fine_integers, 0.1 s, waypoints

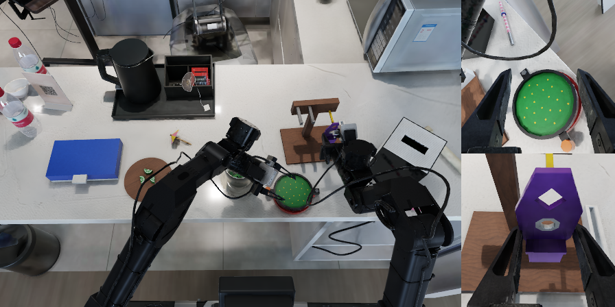R 505 -259 112, 93 9 -36, 11 -99 2, 42. L 330 -109 144, -31 -87 -39, -78 46 -42, 55. Camera 2 28 918, 48 1 -88, 1 -100 0
50495,-25920,11159,-25444,-1521,-17567,4174,32993,-10932,14417,7930,-19975,10710,5495

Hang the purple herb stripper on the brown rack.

51426,-25876,11062,-25459,-1503,-17546,0,33049,-10947,14451,7925,-19976,10747,5590
